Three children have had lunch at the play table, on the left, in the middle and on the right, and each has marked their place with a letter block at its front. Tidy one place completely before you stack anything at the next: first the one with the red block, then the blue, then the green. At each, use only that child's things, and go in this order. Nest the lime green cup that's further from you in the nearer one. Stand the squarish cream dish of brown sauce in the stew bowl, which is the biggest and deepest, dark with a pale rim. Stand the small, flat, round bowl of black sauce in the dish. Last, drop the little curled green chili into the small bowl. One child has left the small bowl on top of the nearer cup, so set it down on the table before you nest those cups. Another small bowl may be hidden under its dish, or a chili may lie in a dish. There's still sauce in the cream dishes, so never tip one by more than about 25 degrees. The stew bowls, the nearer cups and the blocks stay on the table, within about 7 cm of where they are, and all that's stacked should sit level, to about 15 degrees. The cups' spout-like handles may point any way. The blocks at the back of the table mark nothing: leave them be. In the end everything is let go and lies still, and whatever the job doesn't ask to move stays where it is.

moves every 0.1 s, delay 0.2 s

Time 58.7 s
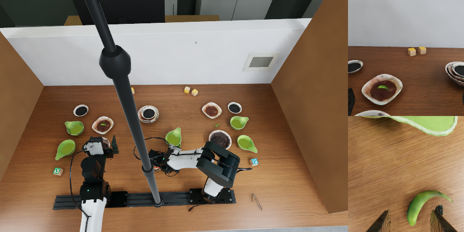C556 R505738336512589544595503469028 L420697352493508599600494507101

R505514499
R505513498
R505510498499500497500
R505507498499500497500
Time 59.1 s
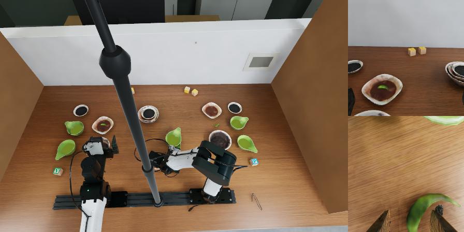C556 R505741336512589544595503469028 L420697352493508599600494507101

R504505499
R503505499
R503505499
R504505499
R503504499
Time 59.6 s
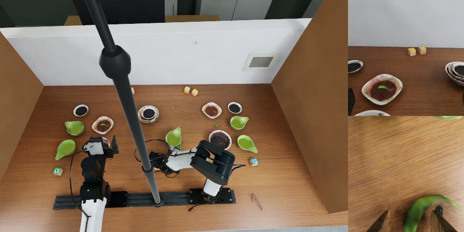C556 R505742336513589544595502469028 L420697352493508599600494507101

R502502499
R501502499
hold
R501502499
hold
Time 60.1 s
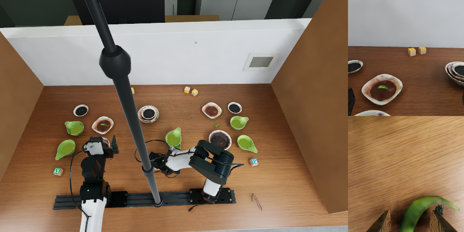C556 R506743336514589544595501470028 L420697352493508599600494507101

R501501499499500500472
R501501499499500500472
R502502498498500500491
R501501498498500500490
